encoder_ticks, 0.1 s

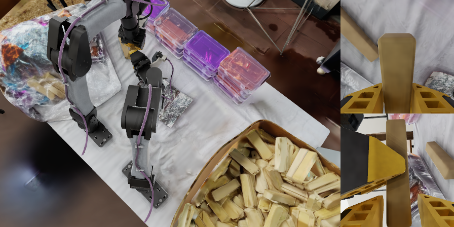R joints 38 126 50 75 -41 91, 315 232 109, 17 98 -2, -4 -1 -100, 35. L joints 15 112 91 -71 0 -13, 349 257 114, -2 0 -100, 48 -88 -1, 25. Camera 98 -202 893, 19 19 -96, 71 -71 0
2486,3485,2619,2898,1576,3085,35,2223,3321,3087,1243,2043,1898,25

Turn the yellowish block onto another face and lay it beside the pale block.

2479,3477,2606,2902,1569,3079,36,2223,3324,3089,1253,2042,1898,15
